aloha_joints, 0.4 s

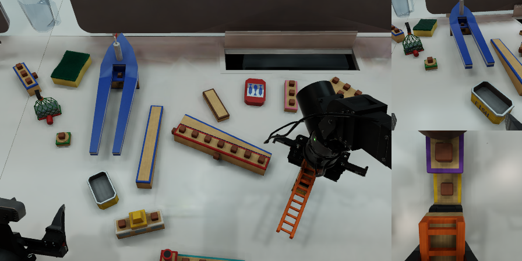R joints 15 101 74 -49 10 40, 365 -234 72, 23 -11 -97, -43 -90 0, 31. L joints -6 3 1 -11 0 1, 240 278 122, 95 -11 -28, -11 -99 0, 89. Camera -3 -8 719, 57 2 -82, 3 -100 0
[-0.099, 0.051, 0.026, -0.195, 0.009, 0.017, 1.00, 0.258, 1.757, 1.285, -0.852, 0.179, 0.691, 0.35]

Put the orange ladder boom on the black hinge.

[-0.099, 0.051, 0.026, -0.195, 0.009, 0.017, 1.00, 0.256, 1.787, 1.261, -0.864, 0.154, 0.694, 0.00]
